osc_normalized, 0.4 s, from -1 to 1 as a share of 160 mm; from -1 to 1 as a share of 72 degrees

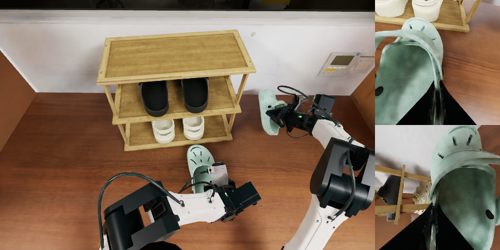R 535 -305 133, 66 61 -45, -7 -54 -84, 5. L 285 -87 40, 72 4 -70, 15 -98 9, 6. Camera -11 9 786, 59 1 -80, 2 -100 0

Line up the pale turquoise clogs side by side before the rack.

[0.000, 0.000, 0.000, 0.000, 0.000, 0.000, 1.00, -0.002, 0.005, 0.004, -0.002, -0.003, -0.004, 0.08]
